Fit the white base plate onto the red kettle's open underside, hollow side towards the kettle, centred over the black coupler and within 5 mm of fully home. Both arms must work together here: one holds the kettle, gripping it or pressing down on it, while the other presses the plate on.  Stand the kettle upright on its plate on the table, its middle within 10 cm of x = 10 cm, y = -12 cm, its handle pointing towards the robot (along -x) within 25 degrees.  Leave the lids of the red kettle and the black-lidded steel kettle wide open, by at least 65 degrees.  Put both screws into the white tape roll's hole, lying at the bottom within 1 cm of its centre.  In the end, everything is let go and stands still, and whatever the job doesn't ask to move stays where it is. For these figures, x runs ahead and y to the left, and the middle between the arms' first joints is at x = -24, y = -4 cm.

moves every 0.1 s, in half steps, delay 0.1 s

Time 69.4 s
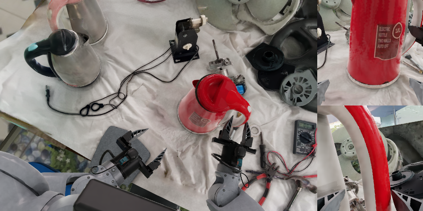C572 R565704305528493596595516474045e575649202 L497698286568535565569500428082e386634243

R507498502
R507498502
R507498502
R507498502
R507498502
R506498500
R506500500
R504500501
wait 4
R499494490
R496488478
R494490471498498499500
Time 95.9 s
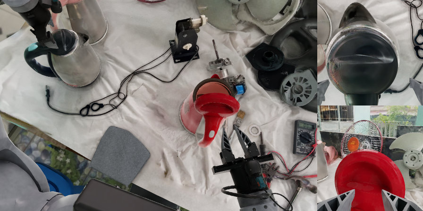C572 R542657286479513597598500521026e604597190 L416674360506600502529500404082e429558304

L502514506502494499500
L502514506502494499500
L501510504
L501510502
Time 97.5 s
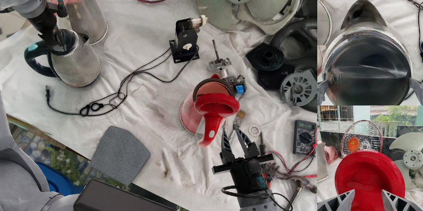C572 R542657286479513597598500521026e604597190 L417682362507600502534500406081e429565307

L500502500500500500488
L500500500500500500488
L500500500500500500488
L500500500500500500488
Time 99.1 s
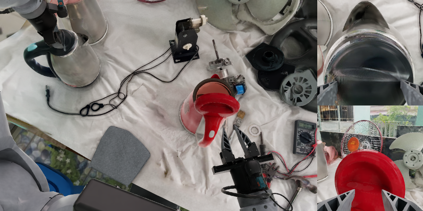C572 R542657286479513597598500521026e604597190 L417682362509600503533500406060e428565306

L496490499513498465500
L496490499511498466500
L496490499511498466500
L493490498513498465500
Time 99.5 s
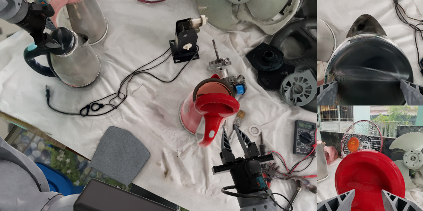C572 R542657286479513597598500521026e604597190 L416680362532594511533500406060e416565303

L493490498513498463500
L493492498511498464500
L492492500511498466500
L492492500513498465500
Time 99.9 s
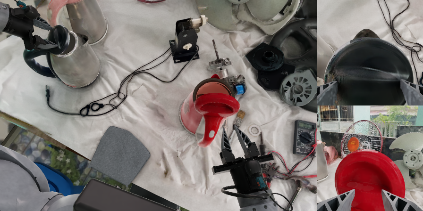C572 R542657286479513597598500521026e604597190 L415678362554582519533500406060e404572298

L492494500513498465500
L490496501511498466500
L492498500507498479500
L491500498506498484500
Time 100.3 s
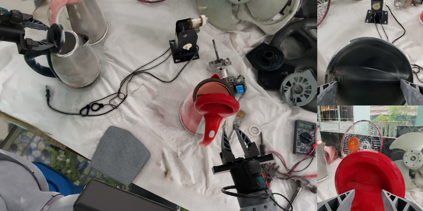C572 R542657286479513597598500521026e604597190 L414676361572565525533500406060e395582294

L492498500508498477500
L489500499509498479500
L489502499509498479500
L493496498509494481500
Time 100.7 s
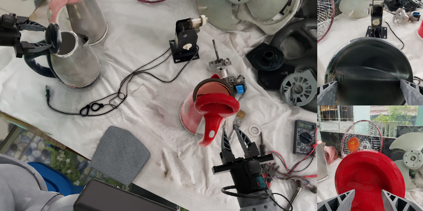C572 R542657286479513597598500521026e604597190 L413675361581552529534500406060e393590293

L495502497506498492500
Le520502519
Le519500517
L505502503
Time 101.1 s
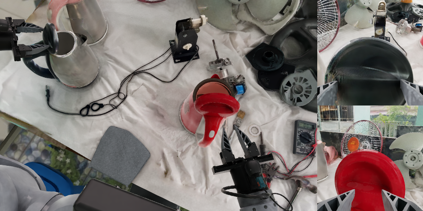C572 R542657286479513597598500521026e604597190 L412675360583545533537501407060e394593294

L505500503
L502498501
L502498501
L502500501
L503500503
L503498503
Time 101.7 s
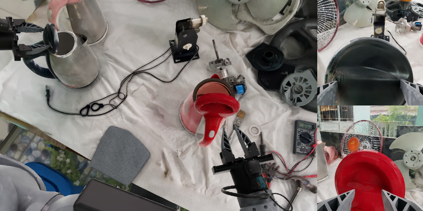C572 R542657286479513597598500521026e604597190 L412675360583546532536501407060e395593295

L503498503
L503500503
L503500503
L503498503
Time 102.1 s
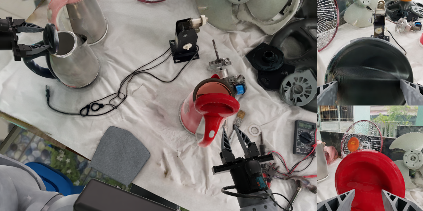C572 R542657286479513597598500521026e604597190 L412675360583546532536501407060e395593295

L499498502500502500508
L497498503499504502500
L495498505
L495496505499502502500
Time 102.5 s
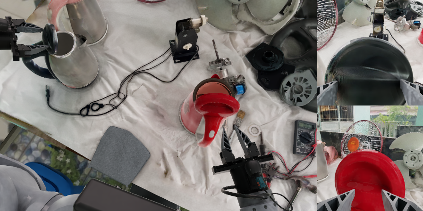C572 R542657286479513597598500521026e604597190 L411675360583547531535501406060e395593295

L493496504
L492496502499502502500
L497498503
L499498504e492500494
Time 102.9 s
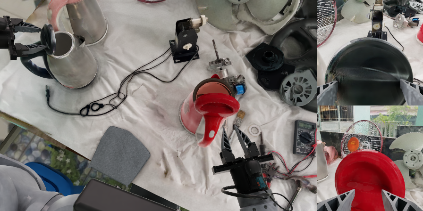C572 R542657286479513597598500521026e604597190 L409675359582549530534500406060e395593295

L501498504e492500494
L502496506
L502496506
L502496506
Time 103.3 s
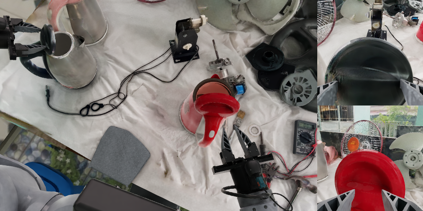C572 R542657286479513597598500521026e604597190 L409675359582550529534500406060e395593294

L504498505
L504498505
L504498505
L504498505
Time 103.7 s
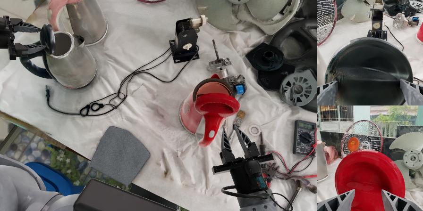C572 R542657286479513597598500521026e604597190 L409675359582550529534500406060e395593294

L504498505
L504498505
L503498503
L503498503502500499514
